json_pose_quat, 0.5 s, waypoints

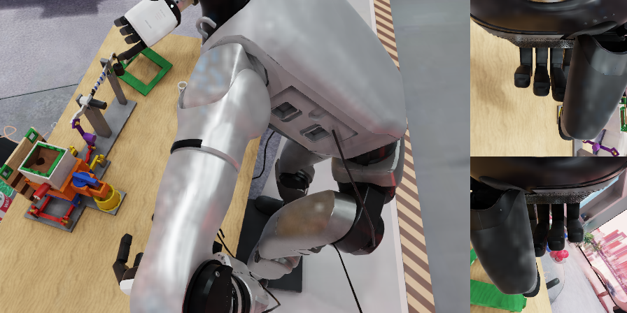R 318 -256 262, 63 -18 -75, 31 95 3, 68, tips 8 67 199, -10 192 197, -14 79 131, -32 79 122, -51 87 115. L 139 200 279, 56 -83 -7, -71 -52 48, 57, tips -53 -79 190, -71 -189 184, -50 -79 119, -66 -78 108, -83 -83 96. Camera -54 359 879, 8 -48 -87, -99 -17 0
{"right": {"position": [0.318, -0.256, 0.262], "rotation": [0.348, 0.155, 0.924, -0.042], "gripper": 0.068, "thumb": [0.008, 0.067, 0.199], "index": [-0.010, 0.192, 0.197], "middle": [-0.014, 0.079, 0.131], "ring": [-0.032, 0.079, 0.122], "little": [-0.051, 0.087, 0.115]}, "left": {"position": [0.139, 0.200, 0.279], "rotation": [0.459, 0.711, -0.173, 0.504], "gripper": 0.057, "thumb": [-0.053, -0.079, 0.190], "index": [-0.071, -0.189, 0.184], "middle": [-0.050, -0.079, 0.119], "ring": [-0.066, -0.078, 0.108], "little": [-0.083, -0.083, 0.096]}}

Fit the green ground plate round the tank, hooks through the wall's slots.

{"right": {"position": [0.328, -0.254, 0.227], "rotation": [0.342, 0.152, 0.926, -0.043], "gripper": 0.064}, "left": {"position": [0.139, 0.199, 0.279], "gripper": 0.061, "index": [-0.071, -0.188, 0.184]}}
